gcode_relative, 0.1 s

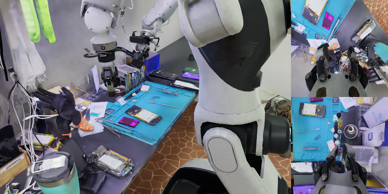R 448 -126 135, 0 67 -74, 100 0 0, 16. L 305 261 194, -8 -4 -100, -57 82 1, 55. Camera -136 791 549, 44 -75 -49, -87 -50 0

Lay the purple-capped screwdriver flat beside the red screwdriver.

T1 G91 G1 X-3.4 Y0.7 Z6.4 A0.0 B0.0 C0.0 S0.0
T2 G91 G1 X0.0 Y0.0 Z0.0 A0.0 B0.0 C0.0 S55.9
